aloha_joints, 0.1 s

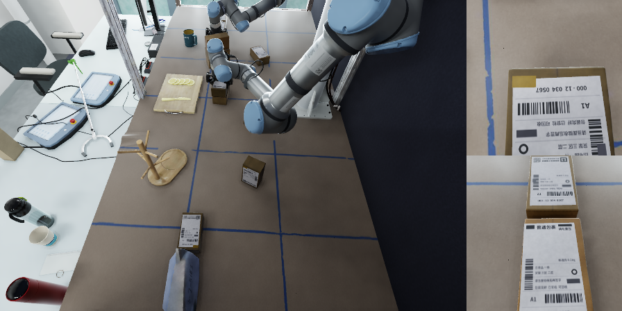R joints 52 -68 90 -104 101 129, 567 -534 80, 0 -49 -87, -100 1 0, 88. L joints -36 -143 -71 -111 -122 26, 510 -13 85, -3 -25 -97, -99 11 0, 84. Camera 408 1111 1003, 1 -57 -82, -100 -3 1
[-0.631, -2.497, -1.247, -1.939, -2.133, 0.448, 0.96, 0.906, -1.194, 1.578, -1.817, 1.766, 2.260, 1.00]

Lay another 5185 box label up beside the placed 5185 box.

[-0.642, -2.497, -1.293, -1.889, -2.142, 0.455, 0.51, 0.906, -1.194, 1.578, -1.817, 1.766, 2.260, 1.00]
